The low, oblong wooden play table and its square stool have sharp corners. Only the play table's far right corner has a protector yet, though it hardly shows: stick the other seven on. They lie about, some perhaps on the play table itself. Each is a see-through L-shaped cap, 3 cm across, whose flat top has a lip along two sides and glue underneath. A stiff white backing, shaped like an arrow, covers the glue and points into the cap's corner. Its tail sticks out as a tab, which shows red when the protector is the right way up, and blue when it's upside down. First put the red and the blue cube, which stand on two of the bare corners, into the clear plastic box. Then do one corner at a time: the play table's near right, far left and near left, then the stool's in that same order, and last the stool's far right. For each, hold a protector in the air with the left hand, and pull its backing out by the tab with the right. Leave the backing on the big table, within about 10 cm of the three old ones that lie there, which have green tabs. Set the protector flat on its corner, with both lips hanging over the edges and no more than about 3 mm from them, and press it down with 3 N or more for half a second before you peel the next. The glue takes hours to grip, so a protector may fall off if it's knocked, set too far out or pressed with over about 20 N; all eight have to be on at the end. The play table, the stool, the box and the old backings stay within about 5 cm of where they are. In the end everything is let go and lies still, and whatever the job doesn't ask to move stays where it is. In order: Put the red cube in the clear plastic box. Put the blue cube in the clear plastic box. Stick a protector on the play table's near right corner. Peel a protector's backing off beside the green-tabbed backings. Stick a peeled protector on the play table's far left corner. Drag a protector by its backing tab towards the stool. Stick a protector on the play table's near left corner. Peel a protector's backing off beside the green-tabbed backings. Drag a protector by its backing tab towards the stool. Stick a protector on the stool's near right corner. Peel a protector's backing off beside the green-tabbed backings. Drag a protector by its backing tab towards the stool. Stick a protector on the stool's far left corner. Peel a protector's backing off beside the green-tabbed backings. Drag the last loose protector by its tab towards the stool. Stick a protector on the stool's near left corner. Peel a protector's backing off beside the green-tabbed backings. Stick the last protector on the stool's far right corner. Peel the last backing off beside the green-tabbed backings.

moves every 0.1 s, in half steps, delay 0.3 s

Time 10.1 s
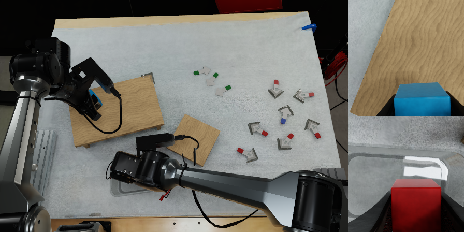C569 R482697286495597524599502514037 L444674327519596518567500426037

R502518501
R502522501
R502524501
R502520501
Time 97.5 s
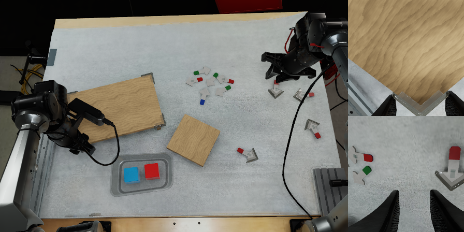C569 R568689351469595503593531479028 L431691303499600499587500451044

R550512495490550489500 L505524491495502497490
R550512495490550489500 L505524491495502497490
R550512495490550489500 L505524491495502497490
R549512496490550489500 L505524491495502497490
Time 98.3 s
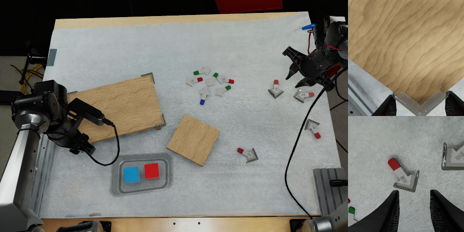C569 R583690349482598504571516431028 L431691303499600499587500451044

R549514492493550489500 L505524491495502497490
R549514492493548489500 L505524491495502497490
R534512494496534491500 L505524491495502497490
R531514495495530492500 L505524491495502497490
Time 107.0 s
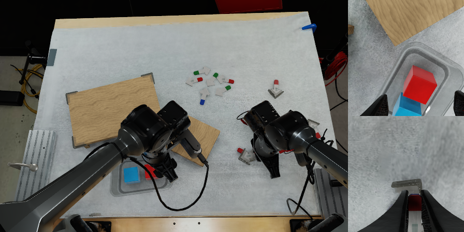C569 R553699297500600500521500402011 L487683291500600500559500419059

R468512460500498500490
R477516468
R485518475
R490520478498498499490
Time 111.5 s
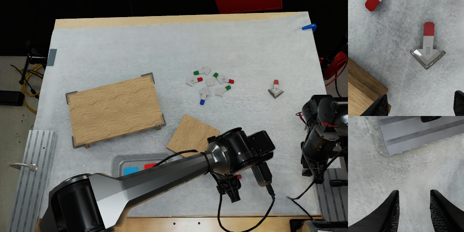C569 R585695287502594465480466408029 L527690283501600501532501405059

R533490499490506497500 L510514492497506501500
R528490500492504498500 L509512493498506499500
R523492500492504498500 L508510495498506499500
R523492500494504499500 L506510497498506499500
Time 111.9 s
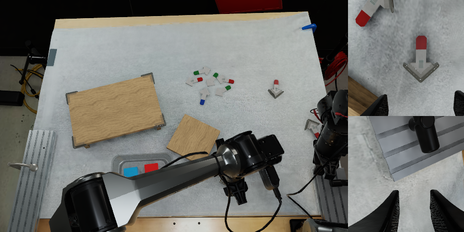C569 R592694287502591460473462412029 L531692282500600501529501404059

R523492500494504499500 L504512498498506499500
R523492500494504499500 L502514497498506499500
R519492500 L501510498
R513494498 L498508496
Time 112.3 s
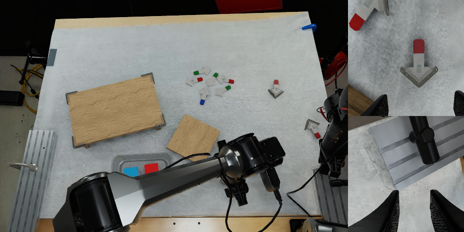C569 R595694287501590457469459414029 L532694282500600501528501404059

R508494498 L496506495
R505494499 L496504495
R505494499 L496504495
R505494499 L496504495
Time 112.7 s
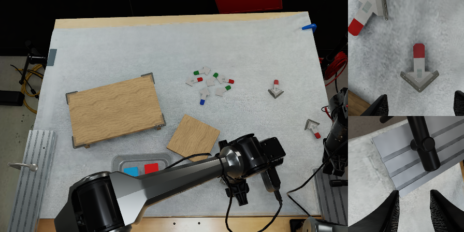C569 R597694287500589455468458415029 L532695282501600501526501404059

R503494499 L496504495
R503496499 L498502496
hold
hold
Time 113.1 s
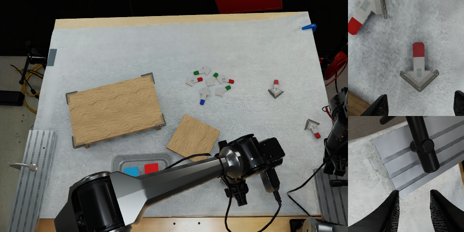C569 R598693287501589455468457415029 L532696282500600501526501403059

hold
hold
hold
L500516500
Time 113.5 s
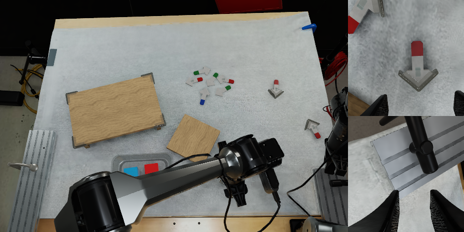C569 R598693287501589454468457415029 L532696281500600500525500403059

L500528500
L500536500
L500536500
L500528500
L500524500
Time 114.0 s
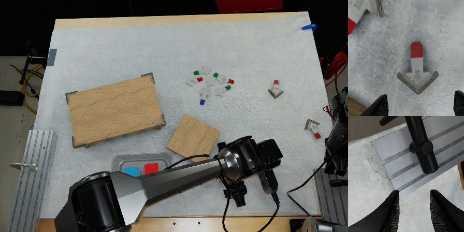C569 R598693287501589454468457415029 L532698281501600500525500403059

L500522500
L500524500
L500522500
L500522500
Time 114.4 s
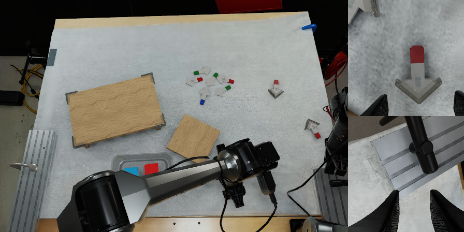C569 R598693287501589454468457415029 L532702281501600500525500403059

L500520500
L500516500
L500510500
L498506499
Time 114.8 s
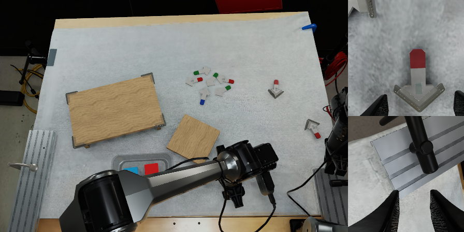C569 R598693287501589454468457415029 L532705281501600500525500403059

L498506499
L497506501
L497506501
L498504499
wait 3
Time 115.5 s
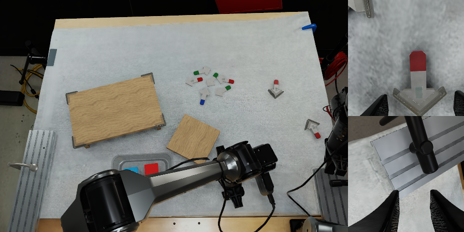C569 R598693287501589454468457415029 L532706281501600500525500403059

hold
R485498503509488508500 L499502502500500500460
R468494507517476515500 L499502502500500500460
R455492509524466521500 L500500500500500500460
R448492509528462523500 L500500500501500498460
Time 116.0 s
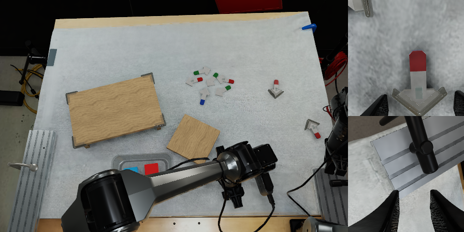C569 R598693287501589455469457415029 L532706281500600500525500403052

R447494511530462525500 L502498501501500498460
R449494512530462525500 L502496501500500500460
R449494512530460525500 L499470502
R449492512530460525500 L497446501
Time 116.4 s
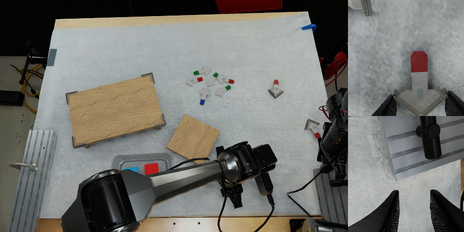C569 R593691288500593464488464407029 L532707281500600500525500403044

R447492511528460523500 L488426505505498499490
R447492511528460523500 L479414508513498498490
R449492512528458523500 L461422514516496500490
R449492512531458523500 L445434519521494503490
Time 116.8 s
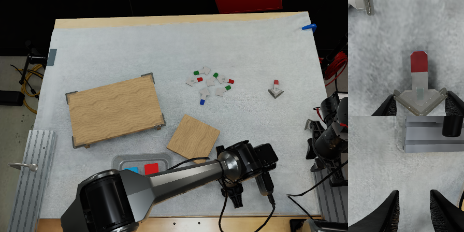C569 R586690289495597477511478403029 L531704281500600500525500403044

R452492511529460522500 L436450522521494503490
R456492511526466520500 L436462522520492505490
R462492510520472517500 L446468521516494505490
R473494507516480512500 L462476517512494503490
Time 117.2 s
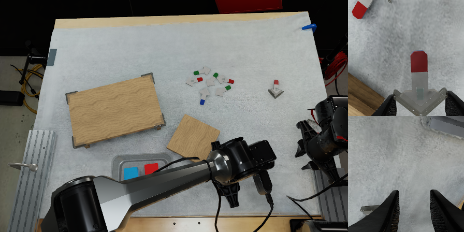C569 R579688290488599488534493406029 L526693282501600506525506403044

R475496506514484511500 L468478516511494502490
R476496505513484510500 L469480514511496502490
R476496505513484510500 L470480515511496502490
R478496506513486510500 L473482514510496503490
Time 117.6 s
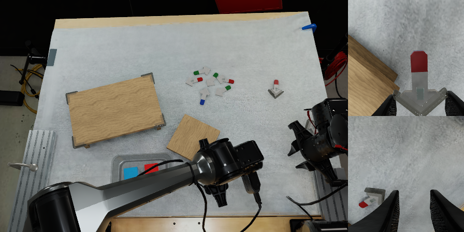C569 R575687291483598495547503412029 L519689283500599512527512404044

R481496505511488509500 L475482515510496503490
R481496505511488509500 L475482515510496503490
R481496505511488509500 L473482514510496503490
R482496503511488509500 L477484512508496502490
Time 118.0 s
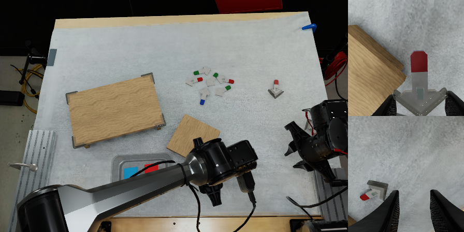C569 R573687292481598498552508415029 L516688284499599515528515405044

R485498503509492508500 L482486510506498501490
R486498504508494507500 L488488509506498501490
R489498503506496506500 L488488509
R489498503504496505500 L489490510
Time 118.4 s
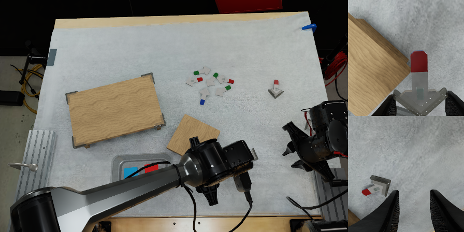C569 R571687292479598500556512418029 L514686285499598517528517406044

R491498504504496505500 L489490510
R492498502504498505500 L493492508
R495498501 L495494504
L497498501
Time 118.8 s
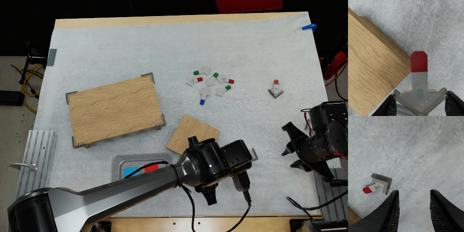C569 R571687292478598500557513419029 L513686285498598519529518406044

hold
hold
hold
R487498502509488505500 L477488507504498500490
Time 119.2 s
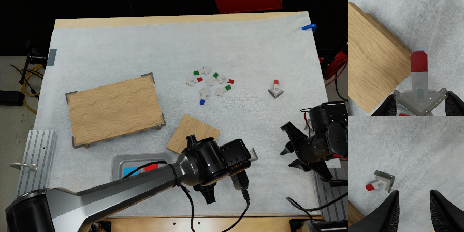C569 R570687292476597502557516419029 L512685286498598520529520406044

R474494505518474508500 L453478512511496502490
R464490506525464513500 L437470516517496503490
R458488508527460514500 L432470518519496504490
R458488508527460514500 L434472517517496503490
R458490508529460515500 L437474516517496503490
R460490509529460515500 L444476516514496504490
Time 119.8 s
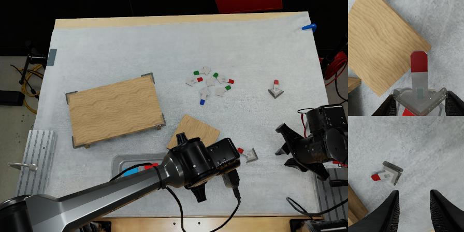C569 R566686293471595507566526430029 L505681288497597526531526409044

R458488508529460515500 L450478514514498504490
R457488510531462514500 L456482511511498504490
R457488510531462514500 L459484511510498503490
R457488510531462514500 L464486509508498502490
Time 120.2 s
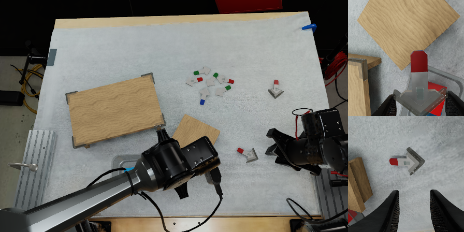C569 R559684294461591514577541451029 L495676290495594535533534412044

R460486509531460514500 L468486507508498502490
R460484509533462515500 L473488507508498502490
R458486508534462513500 L475490506506498501490
R458486508534462513500 L478492506506498501490
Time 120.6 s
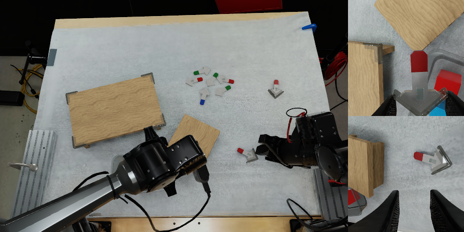C569 R552683295450585519581553475029 L488673292494591540534540415044

R458486508534462513500 L478494506
R457484510536462514500 L486496504
R457486510536464514500 L492498502
R458488508534464513500
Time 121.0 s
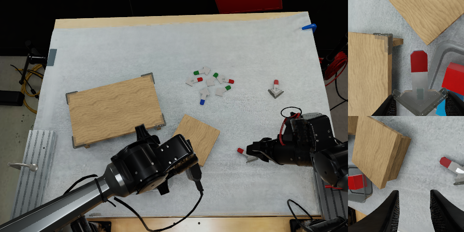C569 R545681296440577521579561503029 L484671293493590543534543417044

R458490508534464513500
R458492508535464511500
R458492508535464511500
R458492508535466511500
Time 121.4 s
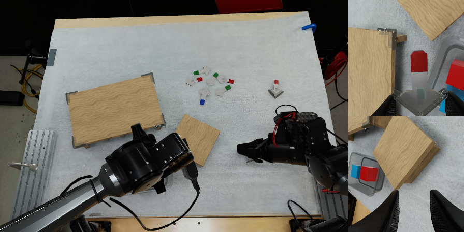C569 R539678297430567523571564530029 L483671294493590544535544417044

R459492506536466514500
R459492506536466514500
R459492506537466512500
R459492506537468512500
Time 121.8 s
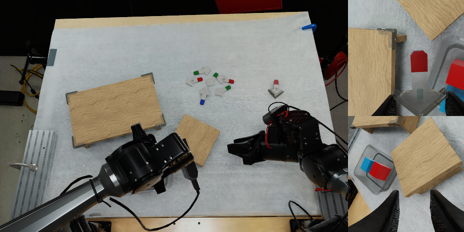C569 R532676298421558520558560555029 L483671294492590544535544417044

R459492506539468513500
R459492506537468515500
R459492506537468515500
R459492506537470515500
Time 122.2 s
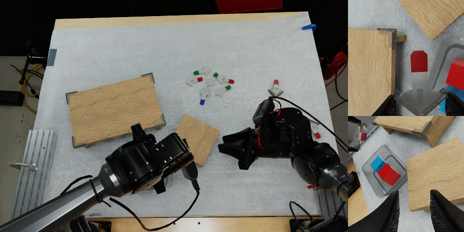C569 R526675299414548516542550576029 L483671294492590544535544417044

R459490506540470514500
R458486508542470516500
R457486510541470517500
R455486509541472517500
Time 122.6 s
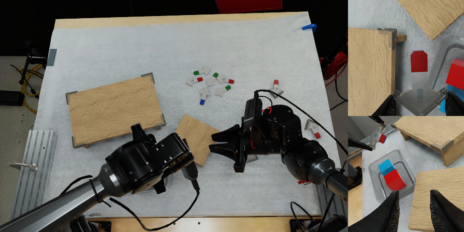C569 R519674299408538509524536590029 L483671294492590544535544417044

R456486507541472517500
R458486505543472518500
R458488505542472520500
R459490503542472520500
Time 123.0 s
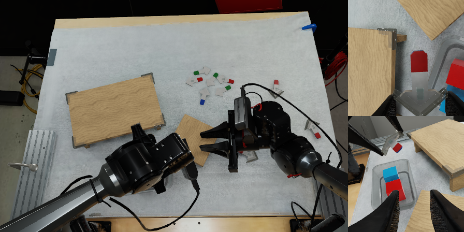C569 R513672299404529501506517598029 L483671294492590544535544417044

R460490502542472520500
R460492502542474520500
R459494499540474519500
R460496497539474521500
